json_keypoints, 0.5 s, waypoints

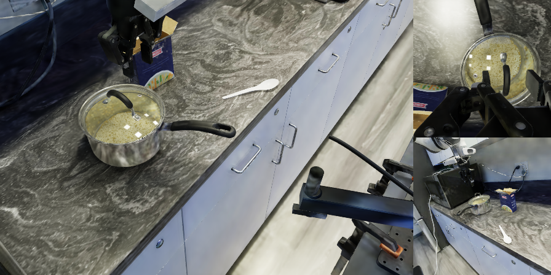R 663 213 231, 0 4 -100, -1 100 4, 48. Camera 226 634 699, 38 -55 -75, -83 -56 0
{"arm": {"points": [663.2, 208.4, 350.7, 663.2, 179.0, 229.5, 662.7, 246.8, 232.1]}}

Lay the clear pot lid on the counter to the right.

{"arm": {"points": [695.1, 226.8, 348.7, 694.8, 193.1, 228.6, 694.9, 260.9, 228.8]}}
